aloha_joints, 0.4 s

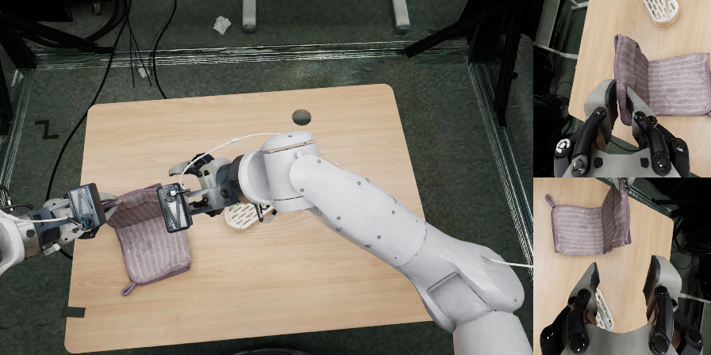R joints -33 -70 31 -92 -52 -45 49, 459 114 229, 21 75 -63, 87 15 48, 57. L joints 74 -23 -61 -101 71 -42 3, 460 253 185, 47 -68 -57, -86 -21 -46, 8. Camera 174 -8 906, 40 -4 -92, -9 -100 0
[1.291, -0.405, -1.058, -1.759, 1.246, -0.731, 0.049, 0.07, -0.581, -1.230, 0.547, -1.604, -0.903, -0.787, 0.855, 0.45]

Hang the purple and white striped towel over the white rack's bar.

[1.266, -0.392, -1.017, -1.761, 1.260, -0.711, 0.078, 0.00, -0.528, -1.250, 0.491, -1.564, -0.896, -0.784, 0.838, 0.45]
